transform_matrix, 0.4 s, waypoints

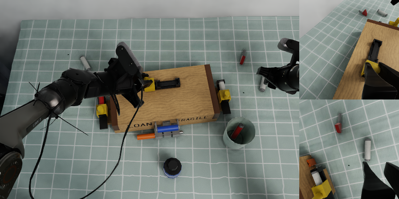R 369 -317 76, 37 6 -93, -25 -96 -16, 27. L 358 31 116, 37 -68 -64, -87 -48 0, 15. Camera 3 0 849, 38 3 -93, 0 -100 -3
right matrix: 0.896 -0.249 0.366 0.369 -0.290 -0.955 0.059 -0.317 0.335 -0.159 -0.929 0.076; gripper: 0.027
left matrix: 0.309 -0.875 0.373 0.358 -0.556 -0.485 -0.675 0.031 0.771 0.001 -0.636 0.116; gripper: 0.015

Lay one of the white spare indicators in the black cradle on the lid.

right matrix: 0.861 -0.332 0.384 0.380 -0.387 -0.919 0.073 -0.318 0.329 -0.211 -0.920 0.060; gripper: 0.028
left matrix: 0.307 -0.876 0.372 0.358 -0.557 -0.483 -0.676 0.031 0.772 0.001 -0.636 0.116; gripper: 0.000
